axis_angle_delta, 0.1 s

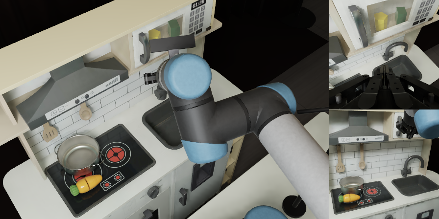R 387 -11 299, 62 -35 -70, -48 -88 1, 1. Camera -91 380 914, 50 -40 -77, -62 -78 0

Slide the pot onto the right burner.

position: 5.6 8.4 -6.8; rotation: -0.10 0.19 0.98 20.6; gripper: 0.0
